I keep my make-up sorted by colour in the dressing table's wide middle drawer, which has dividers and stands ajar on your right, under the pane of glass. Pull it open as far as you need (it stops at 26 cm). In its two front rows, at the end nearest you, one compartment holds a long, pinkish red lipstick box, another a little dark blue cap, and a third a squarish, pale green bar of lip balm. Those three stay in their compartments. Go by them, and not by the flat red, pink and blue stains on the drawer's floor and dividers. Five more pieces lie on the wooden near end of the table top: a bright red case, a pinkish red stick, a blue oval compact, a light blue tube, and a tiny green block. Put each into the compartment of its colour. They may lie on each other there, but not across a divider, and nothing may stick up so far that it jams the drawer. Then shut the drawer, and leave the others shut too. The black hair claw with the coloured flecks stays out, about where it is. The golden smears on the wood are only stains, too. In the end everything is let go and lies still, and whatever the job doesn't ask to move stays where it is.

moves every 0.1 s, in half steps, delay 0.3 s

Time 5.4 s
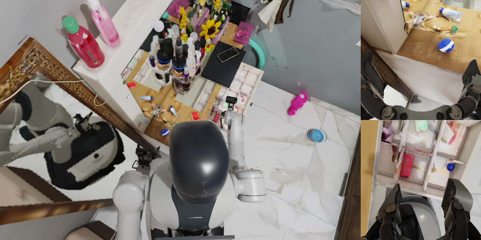C573 R578813358509588548598501480065e576778254 L446808303512525596599501488121e439744180

R435504511500484500500
R419506512499480501500
R446504508499486501500
R446502508500486500500
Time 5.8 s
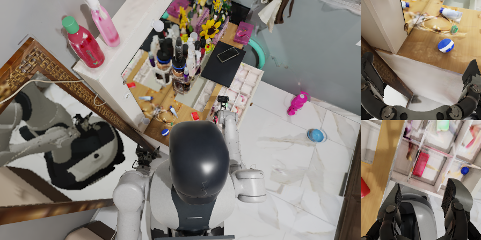C573 R566814360504588547600501491065e573778256 L446808303512525596599501488121e439744180

R433502510500482500500
R418504511499480501500
R445502510500486500500
R445502510500486500500
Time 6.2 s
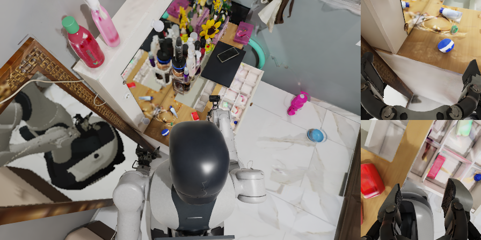C573 R554815362499588547600501501065e570778259 L446808303512525596599501488121e439744180

R435504511500484500500
R421504511499480501500
R445502507500486500500
R443500508500486500500
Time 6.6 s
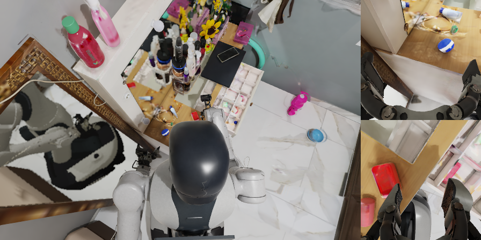C573 R540816364493589546599501514065e566777263 L446808303512525596599501488121e439744180

R433502510500484500500
R421502511499480501500
R443502508499486501500
R443500508500486500500
